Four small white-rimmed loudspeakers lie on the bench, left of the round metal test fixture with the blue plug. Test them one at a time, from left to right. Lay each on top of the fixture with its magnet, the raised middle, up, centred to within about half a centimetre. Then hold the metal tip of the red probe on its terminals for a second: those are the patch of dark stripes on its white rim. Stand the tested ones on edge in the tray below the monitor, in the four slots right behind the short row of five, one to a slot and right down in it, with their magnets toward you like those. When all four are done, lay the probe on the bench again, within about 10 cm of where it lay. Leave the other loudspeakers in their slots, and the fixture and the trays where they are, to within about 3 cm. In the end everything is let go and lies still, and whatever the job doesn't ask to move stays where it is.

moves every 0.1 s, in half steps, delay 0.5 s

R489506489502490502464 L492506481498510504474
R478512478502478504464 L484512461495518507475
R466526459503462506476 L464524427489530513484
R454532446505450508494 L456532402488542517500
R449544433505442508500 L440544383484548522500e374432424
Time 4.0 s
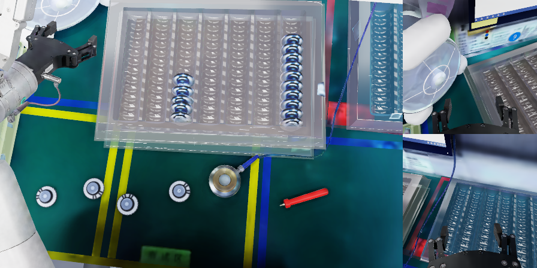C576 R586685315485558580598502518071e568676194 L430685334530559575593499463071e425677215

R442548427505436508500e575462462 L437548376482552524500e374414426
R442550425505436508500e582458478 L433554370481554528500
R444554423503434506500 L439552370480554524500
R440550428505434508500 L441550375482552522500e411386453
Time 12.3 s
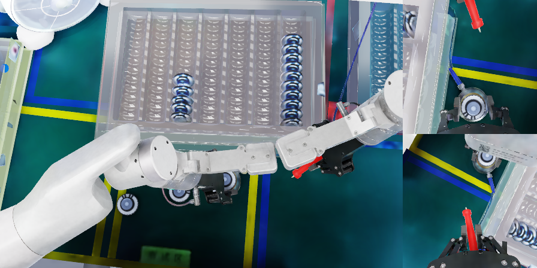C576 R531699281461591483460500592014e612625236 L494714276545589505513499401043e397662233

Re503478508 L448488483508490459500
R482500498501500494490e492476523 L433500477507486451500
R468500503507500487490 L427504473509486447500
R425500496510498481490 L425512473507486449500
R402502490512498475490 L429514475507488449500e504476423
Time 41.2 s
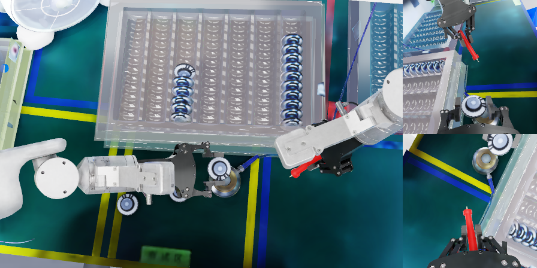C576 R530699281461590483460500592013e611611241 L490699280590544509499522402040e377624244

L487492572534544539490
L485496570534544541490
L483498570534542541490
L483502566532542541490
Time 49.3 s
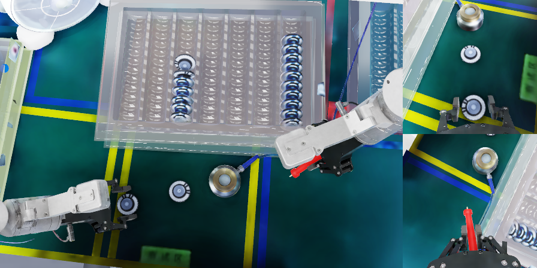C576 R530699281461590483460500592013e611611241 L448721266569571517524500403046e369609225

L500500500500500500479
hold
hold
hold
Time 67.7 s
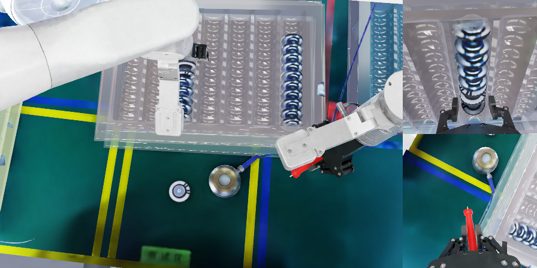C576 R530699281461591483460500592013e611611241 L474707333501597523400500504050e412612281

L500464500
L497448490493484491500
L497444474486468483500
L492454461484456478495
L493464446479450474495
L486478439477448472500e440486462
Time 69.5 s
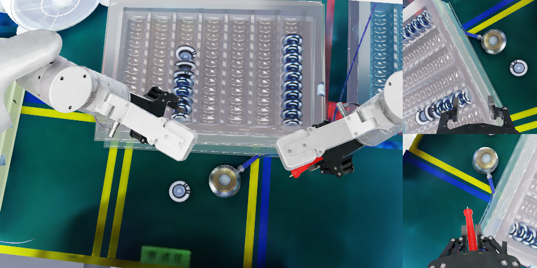C576 R530699281461591483460500592013e611611241 L470694295548588502460524412046e378611251

L489550449482468484500
L493542469487478489500
L492538483491484495500
L499520492496494496500
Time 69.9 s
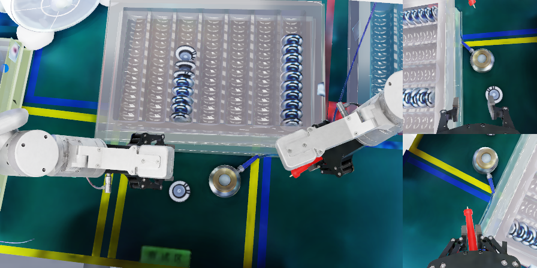C576 R530699281461591483460500592013e611611241 L468701279563577510501513401046e371611234

L499508492
hold
hold
hold
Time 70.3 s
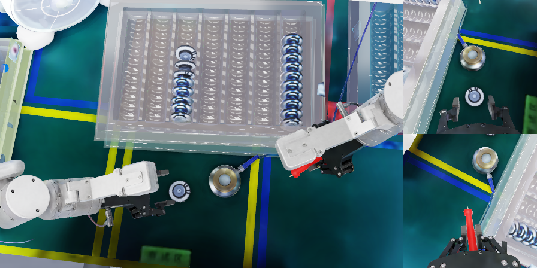C576 R530699281461591483460500592013e611611241 L467710271569570518524501403046e370612230

L510514501
L519526504
L522532504
L521532504
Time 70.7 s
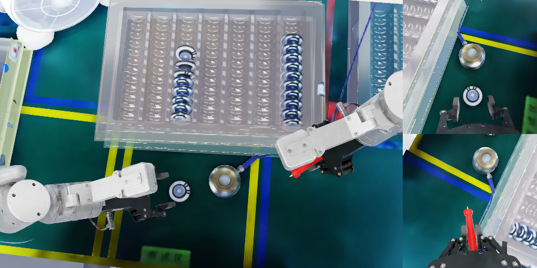C576 R530699281461591483460500592013e611611241 L466711270569570517524500403046e370613231

L516530502
L512526501
L506520499
L504514500
L502508500500500502460
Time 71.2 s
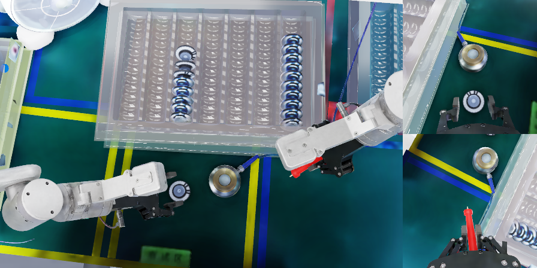C576 R530699281461591483460500592013e611611241 L470716271569570517524500403046e372616236

L502502500500500500460
L502500500500500500468
L500500500500500500479
L500500500500500500479
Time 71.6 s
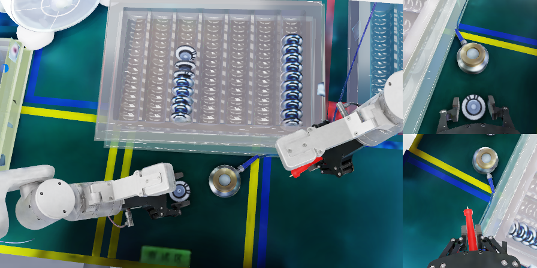C576 R530699281461591483460500592013e611611241 L472721272569570517524500403046e374620240

L500500500500500500479
hold
hold
hold
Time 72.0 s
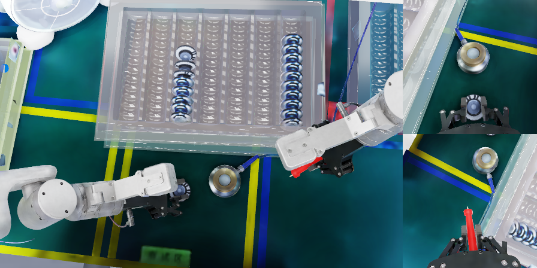C576 R530699281461591483460500592013e611611241 L472721272569570517524500403022e374620240

hold
L504482500
L506464501
L523438508
L537422512502496500490
L560438518
L572464521502496498490
L574490515502496498490
L563510512
L543526506500498500490
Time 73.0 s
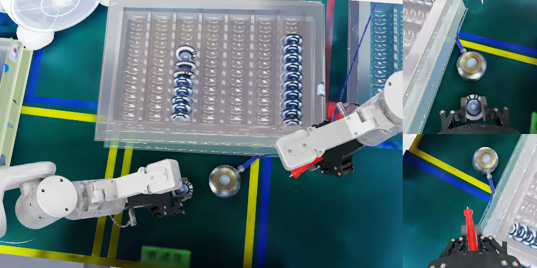C576 R530699281461591483460500592013e611611241 L475713272568571517525499403022e373618239

L527530505
L512526501
L504518500
L500510500
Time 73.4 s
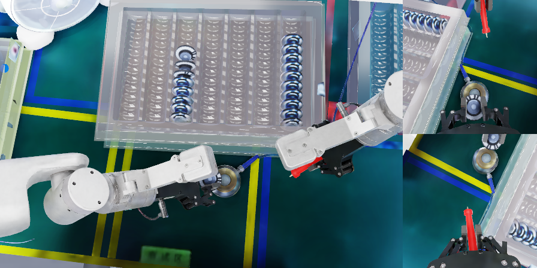C576 R530699281461591483460500592013e611611241 L490708276568571520529500404022e378622247

L500504500
hold
hold
L500500502500500500522
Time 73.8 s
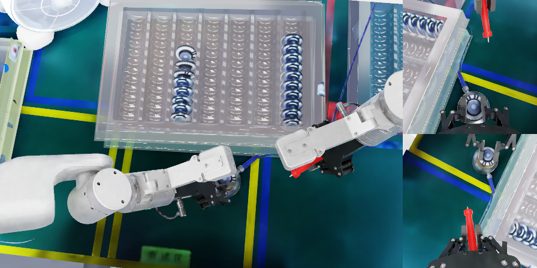C576 R530699281461591483460500592013e611611241 L493713276568571521530500404022e382626252

L502500502500500500522
L502500500500500500518
L500500500500500500505
hold
hold
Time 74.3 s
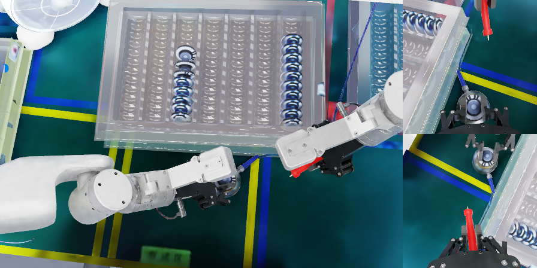C576 R530699281461591483460500592013e611611241 L493714276568571521530500404025e382627252

hold
L481488494503500492516
L463474490504500483516
L430482479509498465510
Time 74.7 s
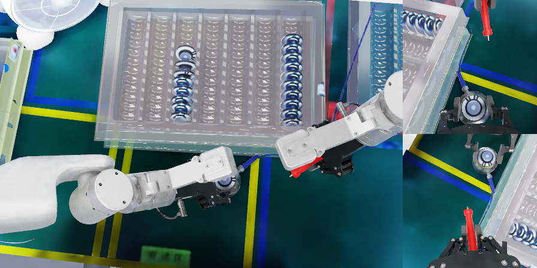C576 R530699281461591483460500592013e611611241 L494714276568571521530500404043e382627252

L411488473515498448500
R478502500503500492490 L398510466513498452500
R458504500506500483490 L410514469512498457500
R417502496513496473490 L437518476507498471500
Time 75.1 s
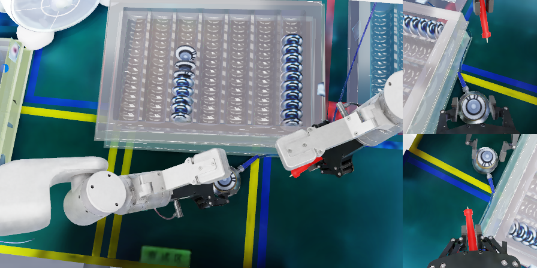C576 R530699281461591483460500592013e611611241 L491711275572565522529500404057e379625247

R393504497518496462490 L462514482504500481500
R387502491516492464490 L483506492501502492500
R397502492515492468490 L495508494
R425500498512494477490
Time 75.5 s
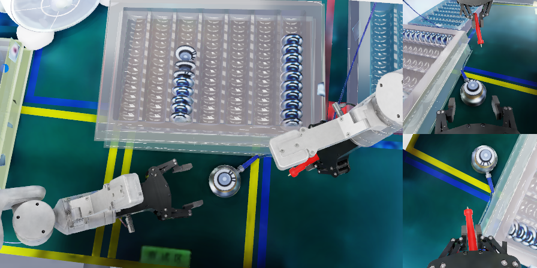C576 R527700281466593486462501592013e606611247 L474707271591530529530500405059e374622238

R447500497509494485490
R476500500505498491490
R492500501
hold
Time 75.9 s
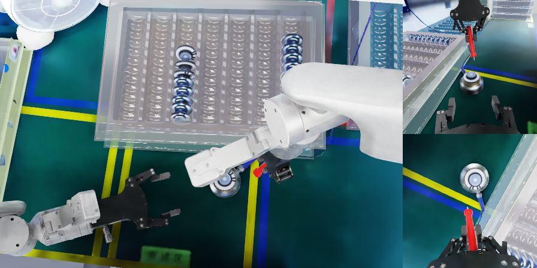C576 R510701281490599495462500592013e590610262 L469709269593523528529500404059e374625237

hold
hold
hold
hold
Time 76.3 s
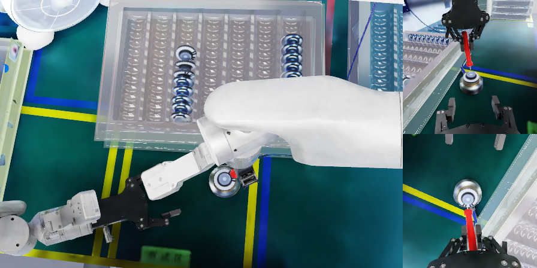C576 R501701280499600500460500591013e576610270 L469709269593523528529500404059e374625237

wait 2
R500504500
R502510500
R502512500
R500512498
R500512498
R500512498
R500508498
R498506498
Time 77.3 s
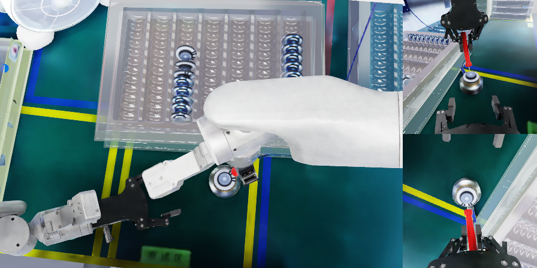C576 R501702281500600501460499591013e575610270 L470709269593523528529500404059e374625238

R498504496e496494502
R500504496
R500504498
R500504496
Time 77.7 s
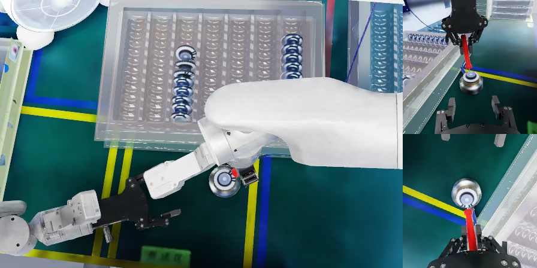C576 R501703281500600501460499592013e575611270 L470709269593523528529500404059e374625238

R500504496
R500504496
R500504496
R500504496
R500504496
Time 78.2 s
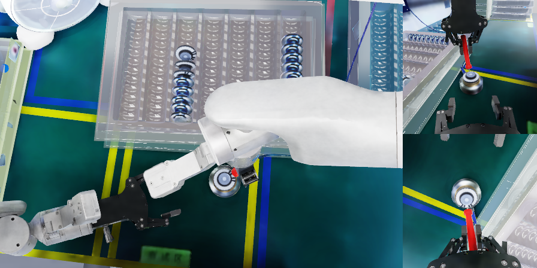C576 R501703281500600501460499592013e575610270 L470709269593523528529500404059e374626236

R500504496
R500504496
R500504496
R500504496
R500504496
R500504496
R500504496
R500504496
R500504496
R500504496
R500504496
R500504496
R500504496 Le495510472
R500504496 Le491518449
R500504496 L494500501
R500504496 L495504492
R500504496 L497508486
R500504496 L496508484
R500504496 L497506490
R500504496 L498504496
R500504496 L500502496
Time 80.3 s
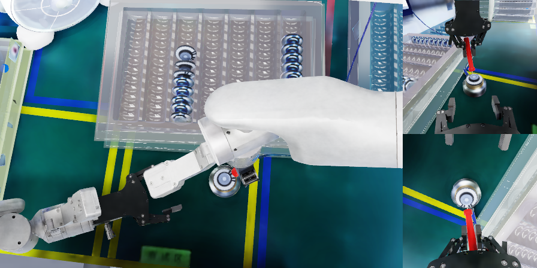C576 R501703281500600501460499592013e575610270 L470708271593521530530501405059e373627232

R500504496
R500504496
R500504496
R500504496
